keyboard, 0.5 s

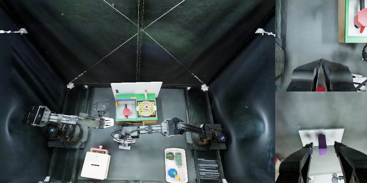R -68 1213 148, 0 97 -24, 99 -3 -12, 39. L -206 1054 266, -2 96 27, 100 1 4, 0. Camera 1239, 2 90 44, 100 -2 0

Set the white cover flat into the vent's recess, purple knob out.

R> a1 f4 L> w1
